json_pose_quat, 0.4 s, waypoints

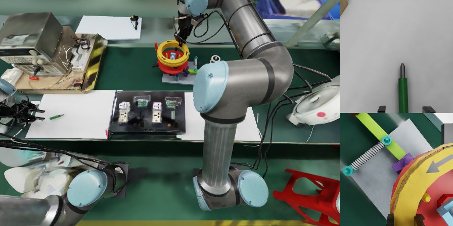R 742 -68 213, -2 2 -100, -73 68 3, 24. L 339 745 63, 13 -36 -92, -94 -35 0, 44. Camera 76 1 753, 38 0 -93, 1 -100 0
{"right": {"position": [0.742, -0.068, 0.213], "rotation": [0.003, 0.397, -0.918, -0.014], "gripper": 0.024}, "left": {"position": [0.339, 0.745, 0.063], "rotation": [0.112, 0.806, -0.558, 0.161], "gripper": 0.044}}

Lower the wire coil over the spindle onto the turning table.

{"right": {"position": [0.742, -0.067, 0.196], "rotation": [0.003, 0.398, -0.917, -0.014], "gripper": 0.000}}
